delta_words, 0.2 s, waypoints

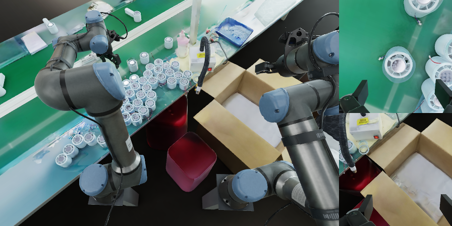R 381 591 497, 0 87 49, 100 2 -4, 87. L -339 874 790, 0 100 -1, 89 0 -45, 87. Camera 1019, 0 88 48, 100 0 0

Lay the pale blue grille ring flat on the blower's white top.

R open 1 L up 19 away 1 tipaway 0
